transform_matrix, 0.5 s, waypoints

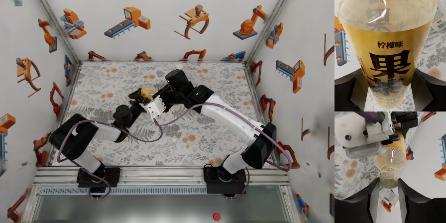R 300 2 265, 36 66 -66, 53 44 73, 29. L 369 90 169, 86 -51 4, -31 -58 -76, 61. Camera -168 -19 944, 49 -1 -87, -1 -100 1
right matrix: -0.769 0.525 0.364 0.300 0.611 0.436 0.661 0.002 0.189 0.731 -0.656 0.265; gripper: 0.029
left matrix: -0.410 -0.312 0.857 0.369 -0.637 -0.575 -0.514 0.090 0.653 -0.756 0.037 0.169; gripper: 0.061

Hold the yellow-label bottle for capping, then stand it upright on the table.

right matrix: -0.772 0.540 0.335 0.306 0.606 0.467 0.644 0.016 0.192 0.700 -0.688 0.247; gripper: 0.024
left matrix: -0.416 -0.327 0.848 0.369 -0.633 -0.565 -0.529 0.090 0.653 -0.757 0.028 0.167; gripper: 0.057
